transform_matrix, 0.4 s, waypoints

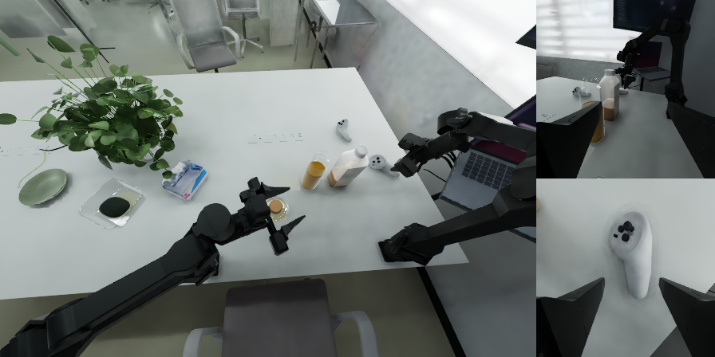R 306 -431 72, 17 12 -98, 58 -81 0, 63. L 123 43 224, 32 -95 -3, -95 -32 4, 78. Camera -1 114 603, 46 -3 -88, -7 -100 0
right matrix: 0.796 0.581 0.167 0.306 0.569 -0.814 0.119 -0.431 0.205 0.000 -0.979 0.072; gripper: 0.063
left matrix: 0.051 -0.945 0.323 0.123 -0.016 -0.324 -0.946 0.043 0.999 0.044 -0.031 0.224; gripper: 0.078

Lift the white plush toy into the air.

right matrix: 0.784 0.599 0.163 0.310 0.587 -0.801 0.123 -0.431 0.204 0.000 -0.979 0.069
left matrix: -0.001 -1.000 0.002 0.032 0.095 -0.002 -0.996 0.034 0.996 0.000 0.095 0.216
